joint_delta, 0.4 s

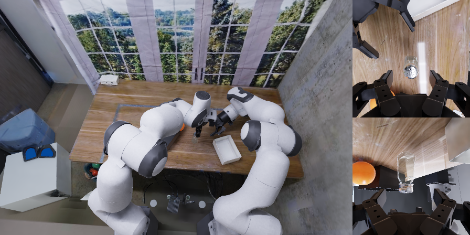R joints -19 42 13 -97 36 92 -10, 523 -153 110, -46 75 -47, -85 -52 0, 79. L joints -29 18 -5 -116 -1 135 16, 491 -90 149, -2 -4 -100, -100 8 1, 63. Camera -91 20 1156, 55 3 -83, 6 -100 1

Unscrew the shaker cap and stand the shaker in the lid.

R500508496514502510509499 L490501513508527485474500
